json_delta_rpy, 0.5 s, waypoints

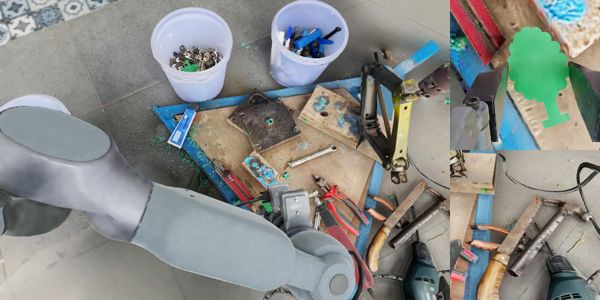R 433 -205 214, 82 15 -55, 18 -98 0, 101. L 400 144 60, 31 29 -91, 68 -74 0, 40. Camera 257 171 752, 27 19 -94, 55 -84 -1

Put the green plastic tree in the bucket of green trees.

{"left": {"position": {"x": 1.3, "y": 3.5, "z": 19.7}, "rotation": {"roll": -0.3, "pitch": -0.4, "yaw": -0.2}, "grip": 0.00}}
